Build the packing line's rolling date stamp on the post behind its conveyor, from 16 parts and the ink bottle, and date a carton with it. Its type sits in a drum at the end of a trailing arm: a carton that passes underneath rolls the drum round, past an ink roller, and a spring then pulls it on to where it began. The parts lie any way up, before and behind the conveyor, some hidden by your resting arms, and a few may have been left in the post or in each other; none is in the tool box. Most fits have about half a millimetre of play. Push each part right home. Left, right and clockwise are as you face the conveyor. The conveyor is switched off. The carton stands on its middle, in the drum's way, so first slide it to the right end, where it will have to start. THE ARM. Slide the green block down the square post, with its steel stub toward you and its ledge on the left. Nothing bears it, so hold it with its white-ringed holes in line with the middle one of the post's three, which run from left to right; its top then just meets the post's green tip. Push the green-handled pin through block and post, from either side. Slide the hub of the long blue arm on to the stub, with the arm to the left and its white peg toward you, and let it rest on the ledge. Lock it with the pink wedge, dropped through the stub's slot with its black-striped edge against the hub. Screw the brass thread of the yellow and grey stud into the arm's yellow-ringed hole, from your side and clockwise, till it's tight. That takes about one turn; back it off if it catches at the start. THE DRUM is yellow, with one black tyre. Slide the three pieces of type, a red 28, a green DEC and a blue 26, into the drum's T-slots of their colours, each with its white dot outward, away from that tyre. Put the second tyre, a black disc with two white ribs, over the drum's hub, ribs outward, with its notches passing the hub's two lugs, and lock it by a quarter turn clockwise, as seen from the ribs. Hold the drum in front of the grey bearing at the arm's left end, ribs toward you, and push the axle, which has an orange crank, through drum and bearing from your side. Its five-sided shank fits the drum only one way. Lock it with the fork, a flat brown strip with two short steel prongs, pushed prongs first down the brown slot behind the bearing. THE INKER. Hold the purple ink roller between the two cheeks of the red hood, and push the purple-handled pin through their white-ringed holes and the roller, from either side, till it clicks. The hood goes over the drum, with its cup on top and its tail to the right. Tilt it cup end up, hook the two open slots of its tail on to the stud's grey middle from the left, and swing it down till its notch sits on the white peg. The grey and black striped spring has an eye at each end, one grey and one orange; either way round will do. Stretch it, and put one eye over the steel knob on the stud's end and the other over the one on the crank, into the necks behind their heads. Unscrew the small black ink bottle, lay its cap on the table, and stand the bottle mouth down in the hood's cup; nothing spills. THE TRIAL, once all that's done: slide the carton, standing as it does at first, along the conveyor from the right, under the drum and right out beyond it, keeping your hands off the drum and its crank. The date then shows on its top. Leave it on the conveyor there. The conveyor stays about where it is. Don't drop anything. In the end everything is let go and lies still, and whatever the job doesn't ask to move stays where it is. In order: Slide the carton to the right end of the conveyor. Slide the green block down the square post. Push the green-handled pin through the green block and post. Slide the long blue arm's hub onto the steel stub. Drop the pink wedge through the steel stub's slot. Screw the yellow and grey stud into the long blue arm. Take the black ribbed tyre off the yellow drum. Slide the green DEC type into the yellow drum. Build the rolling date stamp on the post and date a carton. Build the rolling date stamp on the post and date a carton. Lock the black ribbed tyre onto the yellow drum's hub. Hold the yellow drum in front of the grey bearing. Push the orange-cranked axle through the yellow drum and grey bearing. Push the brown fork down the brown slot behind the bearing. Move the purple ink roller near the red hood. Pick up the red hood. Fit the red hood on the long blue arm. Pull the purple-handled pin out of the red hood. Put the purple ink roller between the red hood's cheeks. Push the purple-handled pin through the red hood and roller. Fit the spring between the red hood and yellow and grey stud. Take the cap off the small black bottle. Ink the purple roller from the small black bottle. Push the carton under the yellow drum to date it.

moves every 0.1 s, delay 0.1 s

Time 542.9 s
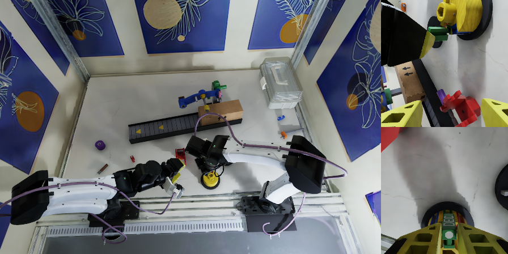C557 R510717341490597521591500542012 L485711335570554546461584462050

R499498501
R499498501
R499498501
R499498501
R499498501
R499498501
R499498501
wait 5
R501502499
R501504498500499500490
R501504498
R501504498
R502504498
R502504498
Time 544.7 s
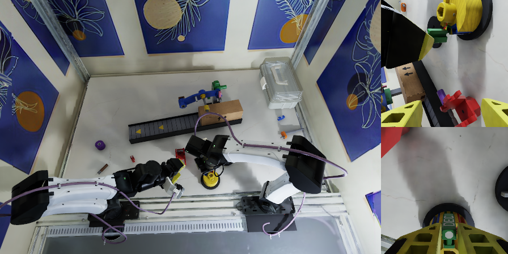C557 R510717341490597522591500542012 L485711335570554546461584462050

R502504498
R503504497
R503504498
R502502498
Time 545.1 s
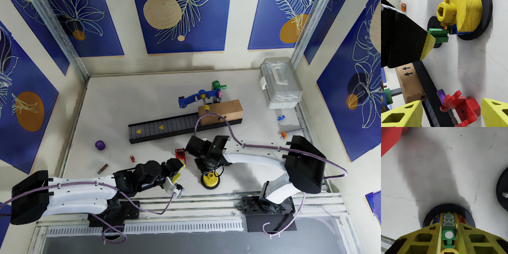C557 R510718341490597522591500543012 L485711335570554546461584462050

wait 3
R500500500
R501500500
R500501500
R500502500
R500504501
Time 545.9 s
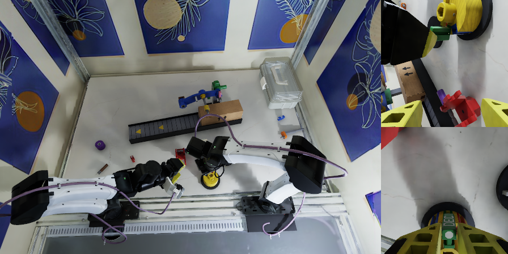C557 R510718340490597522590500543012 L485711335570554546461584462050

R500507501
R500506501
R500505501
R500503501
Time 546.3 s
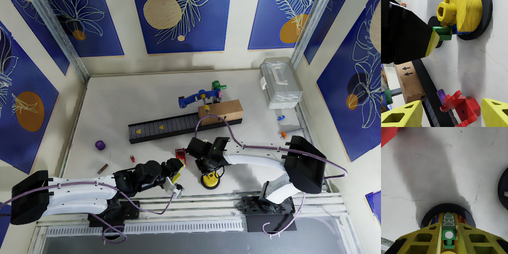C557 R510719340489597522590500543012 L485711335570554546461584462050

R500503500
R500503500
R500503500
R500503500
R500503500
R501503500
R500502500
R500502500
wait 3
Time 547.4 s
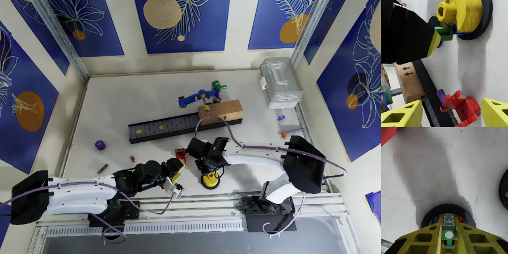C557 R510720340489597522590500543012 L485711335570554546461584462050

R501503501
R501506502
R501509502
R501511502
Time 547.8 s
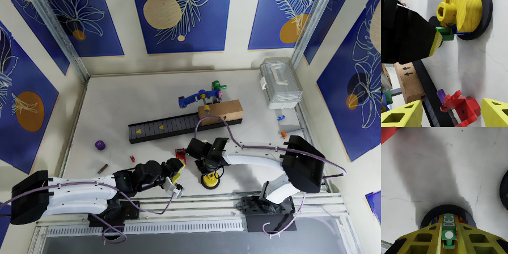C557 R510721340490597522590500543012 L485711335570554546461584462050

R501507501
R500504501
R500501501500501501522
R501501501500501501522
